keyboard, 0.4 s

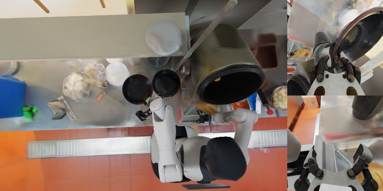R 451 1506 -93, -94 33 9, 10 0 100, 121. L 20 1050 43, -31 92 24, -64 -39 67, 4. Camera 1579, 0 100 7, 100 0 0

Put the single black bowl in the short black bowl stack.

L> d42 r12 w8 e5 x4
